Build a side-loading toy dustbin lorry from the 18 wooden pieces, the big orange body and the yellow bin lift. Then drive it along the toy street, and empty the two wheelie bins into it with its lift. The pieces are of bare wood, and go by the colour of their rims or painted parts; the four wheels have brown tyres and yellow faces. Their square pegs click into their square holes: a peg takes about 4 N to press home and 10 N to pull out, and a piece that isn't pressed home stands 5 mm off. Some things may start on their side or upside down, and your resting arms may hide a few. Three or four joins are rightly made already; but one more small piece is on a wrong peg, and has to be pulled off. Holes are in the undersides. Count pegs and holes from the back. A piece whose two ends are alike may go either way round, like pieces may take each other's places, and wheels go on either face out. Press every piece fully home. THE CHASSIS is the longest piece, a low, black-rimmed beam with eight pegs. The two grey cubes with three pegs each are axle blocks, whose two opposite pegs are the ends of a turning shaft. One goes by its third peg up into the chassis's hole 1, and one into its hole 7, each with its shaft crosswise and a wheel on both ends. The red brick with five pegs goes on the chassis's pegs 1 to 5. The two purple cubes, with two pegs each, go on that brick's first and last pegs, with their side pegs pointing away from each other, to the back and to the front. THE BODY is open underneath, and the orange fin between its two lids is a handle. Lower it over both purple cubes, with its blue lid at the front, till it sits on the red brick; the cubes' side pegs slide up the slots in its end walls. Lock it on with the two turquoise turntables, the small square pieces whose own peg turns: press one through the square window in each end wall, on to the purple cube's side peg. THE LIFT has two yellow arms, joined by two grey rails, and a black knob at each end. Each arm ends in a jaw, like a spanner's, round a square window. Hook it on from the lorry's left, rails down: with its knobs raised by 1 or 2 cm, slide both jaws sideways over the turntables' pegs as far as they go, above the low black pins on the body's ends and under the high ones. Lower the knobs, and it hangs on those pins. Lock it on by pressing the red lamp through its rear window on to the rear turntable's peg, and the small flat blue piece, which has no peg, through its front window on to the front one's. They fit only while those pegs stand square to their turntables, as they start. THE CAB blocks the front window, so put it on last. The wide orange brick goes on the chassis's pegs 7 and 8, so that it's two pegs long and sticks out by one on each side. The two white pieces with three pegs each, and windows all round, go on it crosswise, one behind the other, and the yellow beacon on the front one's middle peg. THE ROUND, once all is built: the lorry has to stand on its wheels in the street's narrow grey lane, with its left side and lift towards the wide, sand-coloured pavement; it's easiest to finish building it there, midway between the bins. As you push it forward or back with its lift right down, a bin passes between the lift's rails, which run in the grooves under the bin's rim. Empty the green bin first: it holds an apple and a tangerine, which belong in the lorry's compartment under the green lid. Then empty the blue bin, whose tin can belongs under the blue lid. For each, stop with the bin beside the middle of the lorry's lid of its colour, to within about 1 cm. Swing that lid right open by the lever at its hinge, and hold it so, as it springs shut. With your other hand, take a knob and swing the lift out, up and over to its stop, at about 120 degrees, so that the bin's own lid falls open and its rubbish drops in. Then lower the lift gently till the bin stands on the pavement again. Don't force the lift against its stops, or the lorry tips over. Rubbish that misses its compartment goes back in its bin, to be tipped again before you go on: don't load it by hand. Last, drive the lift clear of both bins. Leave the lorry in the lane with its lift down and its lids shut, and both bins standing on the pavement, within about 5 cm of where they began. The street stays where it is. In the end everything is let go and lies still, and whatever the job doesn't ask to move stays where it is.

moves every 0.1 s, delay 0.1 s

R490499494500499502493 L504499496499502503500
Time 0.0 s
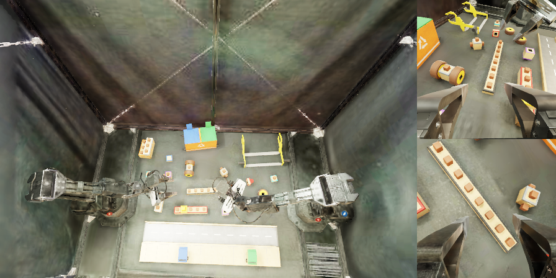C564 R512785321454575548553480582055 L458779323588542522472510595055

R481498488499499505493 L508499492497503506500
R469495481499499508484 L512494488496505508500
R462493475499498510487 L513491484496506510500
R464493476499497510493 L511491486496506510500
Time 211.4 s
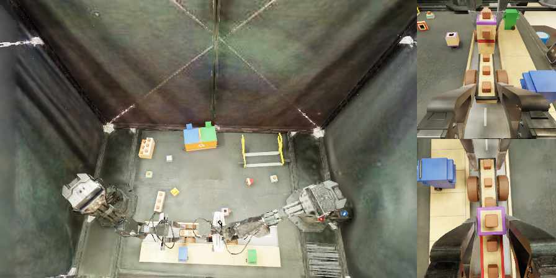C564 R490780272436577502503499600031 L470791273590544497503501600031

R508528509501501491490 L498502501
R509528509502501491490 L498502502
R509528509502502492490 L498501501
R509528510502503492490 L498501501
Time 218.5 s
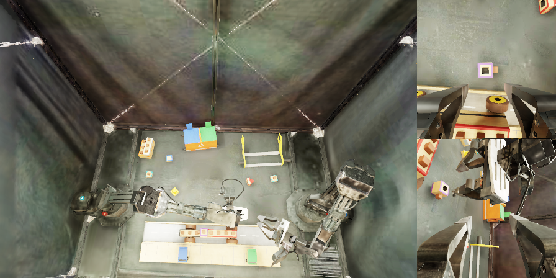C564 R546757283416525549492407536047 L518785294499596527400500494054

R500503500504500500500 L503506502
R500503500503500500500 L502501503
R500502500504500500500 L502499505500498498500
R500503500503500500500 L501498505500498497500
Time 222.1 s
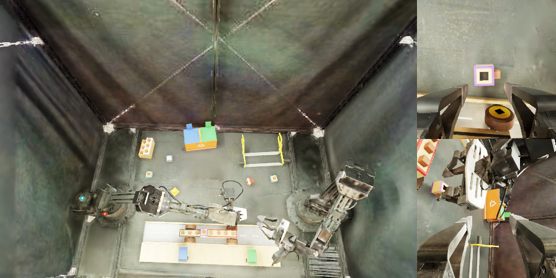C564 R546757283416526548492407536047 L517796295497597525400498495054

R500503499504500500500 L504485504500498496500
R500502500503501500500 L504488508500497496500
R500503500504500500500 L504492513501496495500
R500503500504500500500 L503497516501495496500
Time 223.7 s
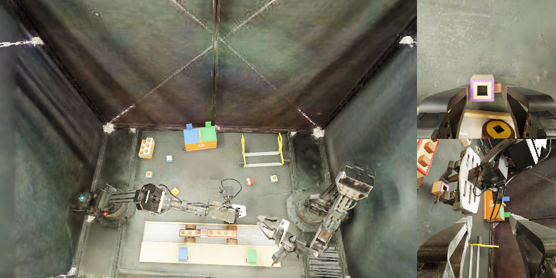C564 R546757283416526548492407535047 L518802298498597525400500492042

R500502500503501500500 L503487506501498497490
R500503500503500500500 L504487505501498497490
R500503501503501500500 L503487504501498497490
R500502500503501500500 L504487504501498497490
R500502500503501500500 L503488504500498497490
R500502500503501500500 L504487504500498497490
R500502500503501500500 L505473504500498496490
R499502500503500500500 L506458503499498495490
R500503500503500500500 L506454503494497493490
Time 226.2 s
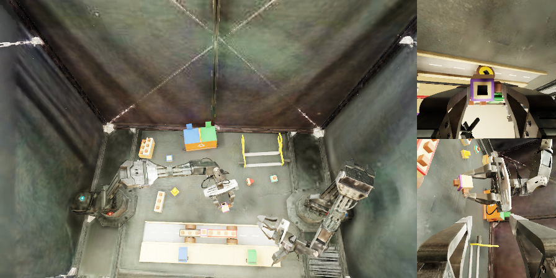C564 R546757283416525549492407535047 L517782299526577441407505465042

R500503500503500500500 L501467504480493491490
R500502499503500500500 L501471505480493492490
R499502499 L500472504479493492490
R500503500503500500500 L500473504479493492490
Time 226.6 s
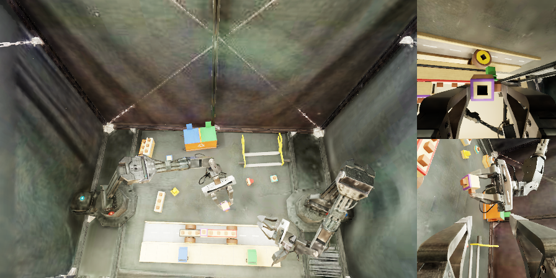C564 R546757283416526549492407536047 L517778300536558427410503458042

R500503500503500500500 L500474504480494492490
R500503500504500500500 L499475505479494493490
R500503500503500500500 L499478506479494493490
R489505507503501500500 L499480505479494493490
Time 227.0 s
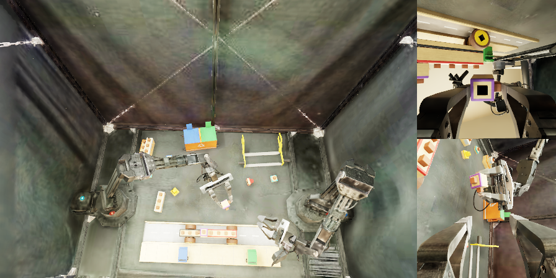C564 R546757283416526548492407536047 L517772300545536418412499452042

R478508514504502499500 L499479505479494493490
R469509520504503500500 L499479505481494494490
R465509522504502500500 L499481506483495495490
R463509521503502500500 L499483506485496495490
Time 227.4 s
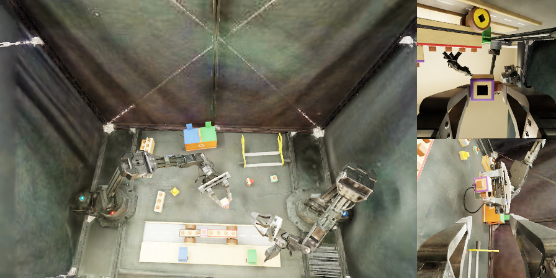C564 R537759288417525549493407535047 L516769301551515415415494448042

R474508514 L499485504490497496490
R476506511 L499486505490497496490
R476506509 L499486505490497496490
R476506512 L499484505490497496490
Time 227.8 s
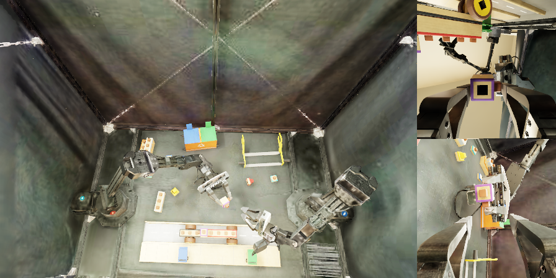C564 R528761293417525550492406534047 L516767301554503416416490446042

R480506512 L500486505492497497490
R484506508 L500486505493497497490
R486505506 L499489505494497498490
R489505506 L499488505495498498490
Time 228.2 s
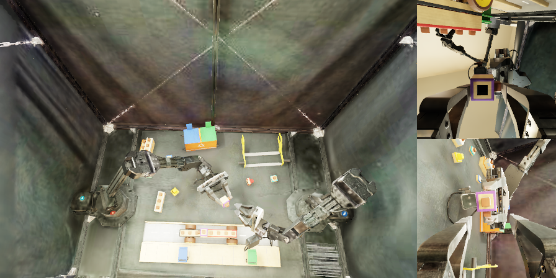C564 R523762296417525550492406534047 L516766302556496417417488445042

R489505505 L499489504496499498490
R490505505 L499489504496499498490
R490505505 L499489504496499498490
R490505505 L499489504496499498490
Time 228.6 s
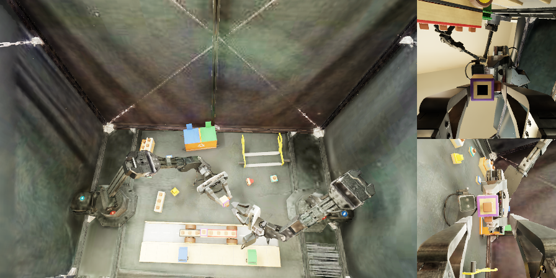C564 R520762297417525550492406534047 L516765302556492417417487445042

R492505504 L499488504496498498490
R495505504 L499490503497499498490
R497504502 L499490503
R497503502 L499490503
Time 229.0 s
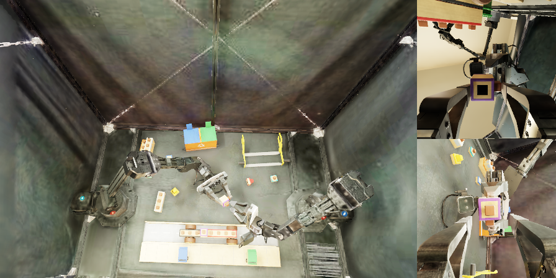C564 R519763298417525550492406534047 L516765302556490418418486445042

R497503501 L499490503
R498503502 L500489502
R498504502 L500489502
R497503501 L500489504
R498504502 L500490503
R498503502 L500489503
R498503501 L499491503
R498503502 L500488503
R498503502 L500490503
R498503501 L499490504
R497503502 L500490504
R498503502 L500491503
R498503502 L500490502
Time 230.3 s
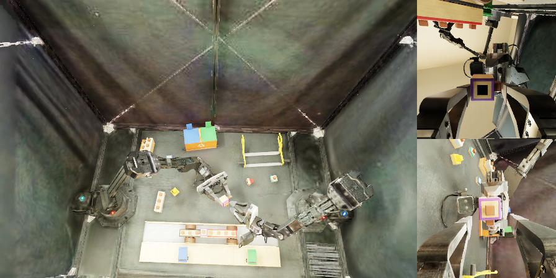C564 R519763298417525550492406534047 L516765302556489418418486445042

R497503501 L500490504
R497503501 L500491503
R498504502 L499490502
R498504501 L499491503
R498504502 L500492502
R499502502 L500492502
R499501502 L500492501
R498501501 L500492501
R499501501 L500491502
R494502507499501499500 L500492503
R489502511498500498500 L500492502
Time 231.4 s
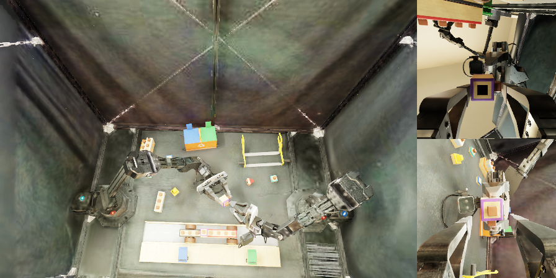C564 R518763298417525550492406534047 L516765303556489418418486445042

R490501511 L500491501
R491501509 L499491502
R491502505 L500492502
R491503505500500500500 L500493502
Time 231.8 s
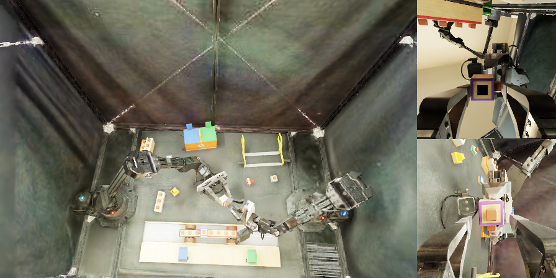C564 R515764302417527549490407535047 L516765303556489418418486445042

R493503504 L500491501
R493503505 L500492502
R492503505 L500493501
R491504505 L500492502
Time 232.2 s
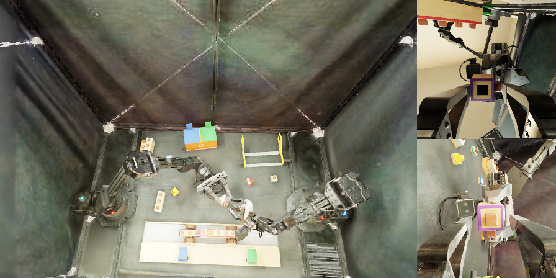C564 R513765303417528549490407536047 L516765303556489418418486445042

R493503505 L500491502
R495502503 L500492503
R497502502 L499491502
R498502501500501500460 L500492502
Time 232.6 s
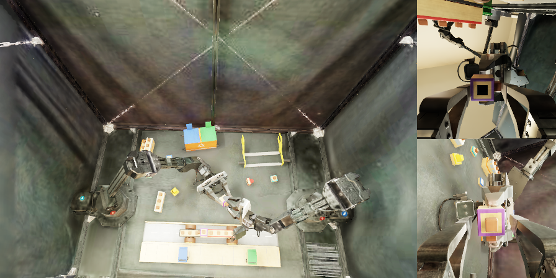C564 R512765304417528549490407536047 L516765303556489418418486445042

R499502502500501500460 L500492502
R498502501500501500467 L500492501
R498502501500501500470 L500492502
R498502502500501500470 L500492501
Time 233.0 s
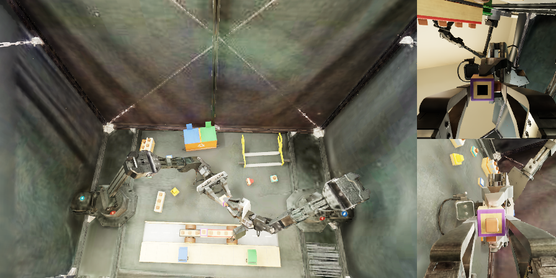C564 R512765304417528549490407536031 L516765303556489418418486445042

R499502502500501499470 L500492502
R499502502 L500492502
R499502501 L500493502
R498501501 L500492501
R499502501 L500493503
R498501502 L500493502
R499501502 L501492502
L500493502
R499502502 L500493501
R499502501 L500492502
R499501502 L500492501
R499502502 L500492501
R499502502 L500491502
R499502502 L500492502
R499502502 L500492501
R499503502 L500492502
R499502502 L500493502
R499502502 L500493501
R499503503 L500493502
R499502503 L501493502
R499502502 L500493502
R499502502 L500492501
R498501501 L500492502
R499502501 L500492501
R499502503 L500492501
R499501501 L500493501
R500502498498502498490 L500492502500499499514
R501500492494503497490 L500493500500499499514
R503502485489505494490 L501494502500499499512
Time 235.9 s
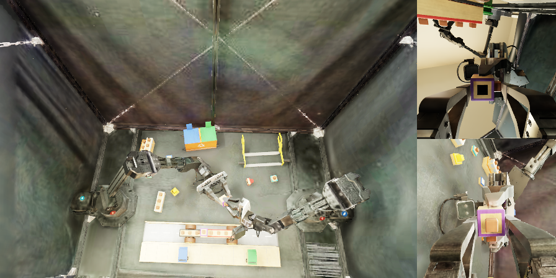C564 R512766303419531550489409539031 L516763303557489418418487445052

R504499481486507493490 L500497501
R504499478483509493490
R504500478482509492490 L500498501
R504502478482509491490 L493498510
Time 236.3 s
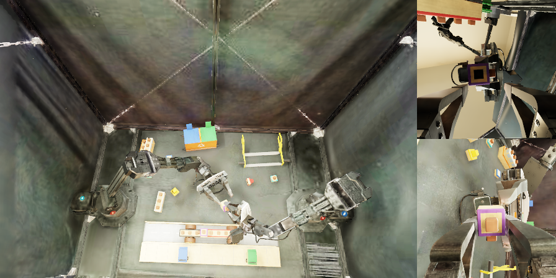C564 R514766297428548550485419556031 L516763303557488419418487445054

R504503477482509491490 L486497521
R505502477482509491490 L476499527
R505502477483510491490 L470502529
R504502480485508492490 L463501517502501499480
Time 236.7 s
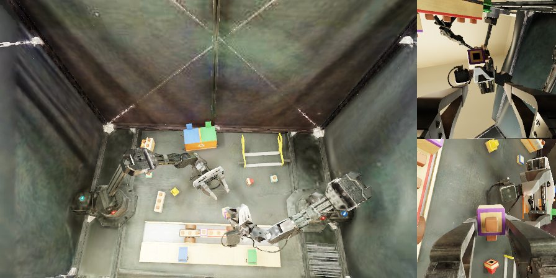C564 R516766290439565545485435574031 L509763311557488419418486444054

R503504483487507492490 L459501505503502499480
R502503486488507493490 L457501499503503499488
R501503490492504495490 L471501497502502499500
R502503489491506494490 L481502493507506496500
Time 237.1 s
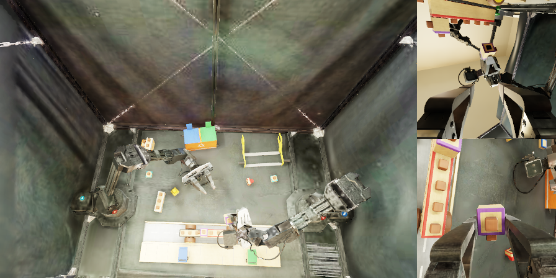C564 R517767284448576539487447584031 L496763313556490418417489445035

R502502486487508492490 L486502488512511493500
R503502481484509491490 L488502486515513491500
R503503481483509491490 L491501487516513490500
R503503479483509490490 L492501485516514490500
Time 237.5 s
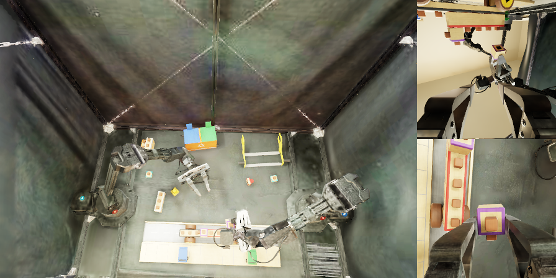C564 R519767278459586529492465593031 L492764310545498411411505455035

R503502479483509490490 L492502484517514490500
R503505481484508491490 L493502484517514490500
R502507481485507492490 L493502485517514490500
R502518487490505494490 L493503486517513490500
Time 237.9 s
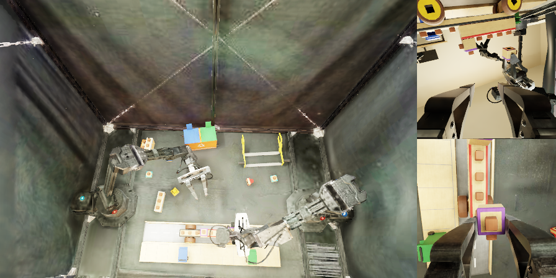C564 R521769271471594515499484599031 L489765305531511406407522471035

R501526494495503496490 L494502486518513490500
R501521499498501498490 L494503486517513490500
R501513500 L494503486517514490500
R501507501 L494503486517514489500
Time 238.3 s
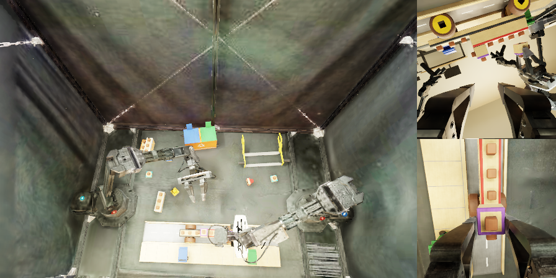C564 R521773270472596511501489599031 L486766301519526406407536491035

R501506501 L494503487517513489500
R501506501 L494503487518513490500
R501506502 L495503488518513489500
R501506502 L495503488517514489500
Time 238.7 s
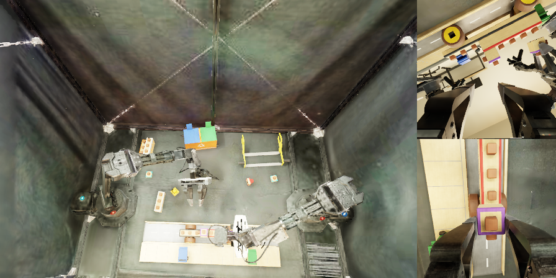C564 R521774270472596511501489599031 L483767296509543410412546512035

R501506502 L495503487517514489500
R501505502 L495504488517513490500
R501505501 L493505488517513490500
R502505502 L494504488517514490500
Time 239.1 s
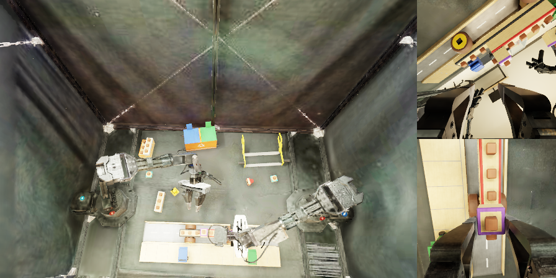C564 R521774270473596511501489599031 L480768292502558419421551535035

R501504500 L494504488517514490500
R501504501 L494504489517514489500
R501504501 L494505488517514489500
R501504501 L493506489517514490500
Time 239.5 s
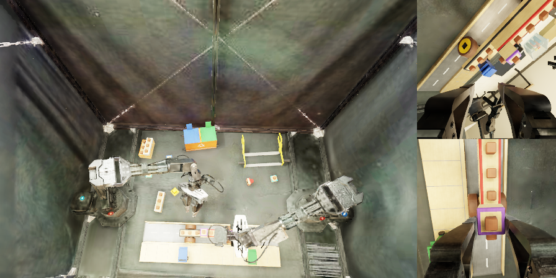C564 R521774270473596511501489599031 L477769288498573432434550556035

R501504500 L493506489517513490500
R501503501 L493506488517514490500
R501504501 L494506489517514490500
R501502501 L494506489517514491500
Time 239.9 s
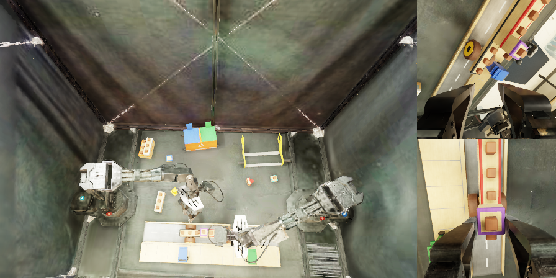C564 R521774270473596511501489599031 L474770284498585447449545574035

R501504501 L495506490517514490500
R500503501 L495505489517514490500
R501503501 L495505489518514490500
R501502501 L496505489517513490500
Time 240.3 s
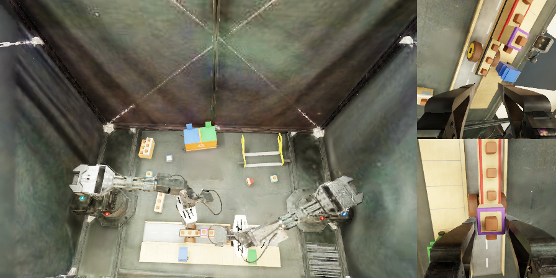C564 R521774270473596511501489599031 L471771280501594465467533588035

R500502500 L496505489517513490500
R501503501 L497505490517513489500
R500503500 L496505490517514490500
R501503500 L497504490517514490500
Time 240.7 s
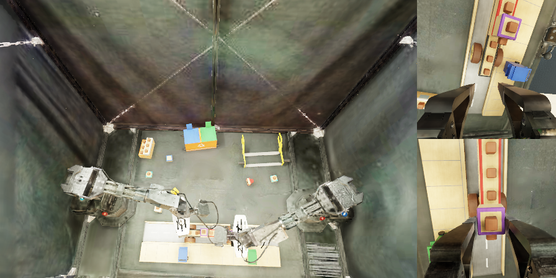C564 R521774270473596511501489599031 L469772277508598483483519597035

R500502501 L497505490518514490500
R500502501 L499511491515512491500
L501517492513511493500
R501504501 L504525498508506496500
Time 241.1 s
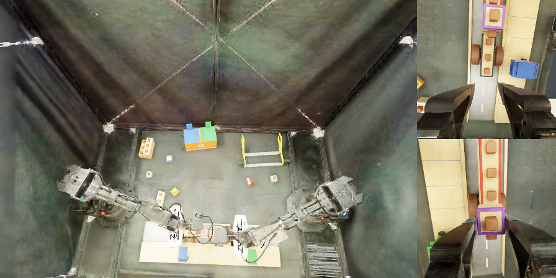C564 R521774270473596511501489599031 L467774274516599498498503600035

R500502500 L505528500505503498500
R501503500 L506525502503502499500
R500502501 L505523501
R500503501 L505522501
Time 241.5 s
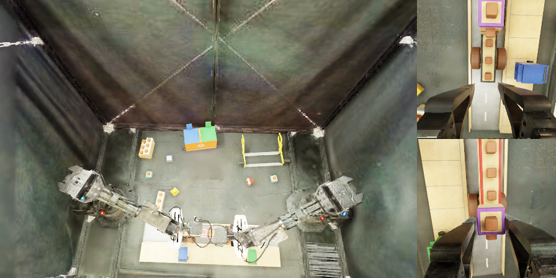C564 R521774270473596511501489599031 L468780273519598499499501600035

R501503501 L505521501
R501503501 L504517502
L504514501
R501503502 L504514502
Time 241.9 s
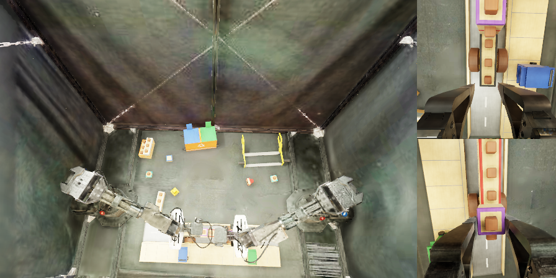C564 R521774270473596511501489599031 L468784273519598499500501600035

R500502501 L504514501
R501502501 L503517501
L504515501
R501502500 L503513502
